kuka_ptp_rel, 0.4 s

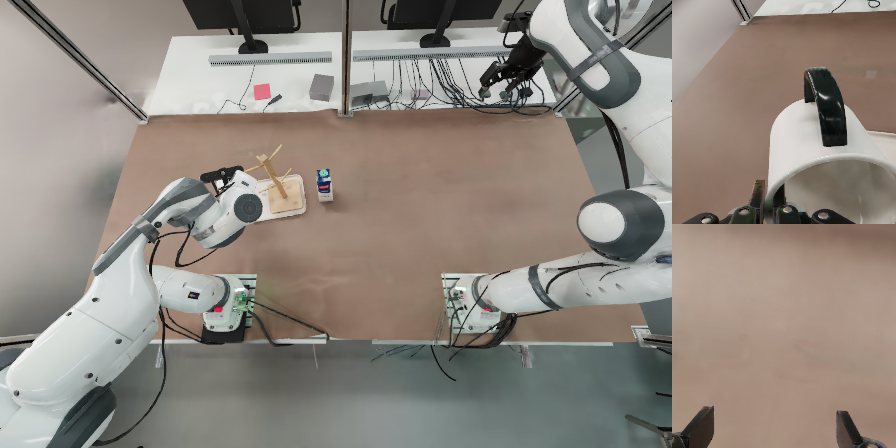R joints 14 1 -9 -87 3 93 -4, 580 -457 493, 5 5 -100, 17 -98 -4, 85. L joints -13 -49 -31 -163 27 117 -71, 321 448 315, 44 58 -68, 50 -79 -36, 7. Camera -41 32 1055, 32 2 -95, 0 -100 -2

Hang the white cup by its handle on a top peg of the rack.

L: PTP_REL {A1 2.08, A2 3.29, A3 -11.65, A4 0.90, A5 1.84, A6 -0.95, A7 -11.38}
L: GRIP(0.0)
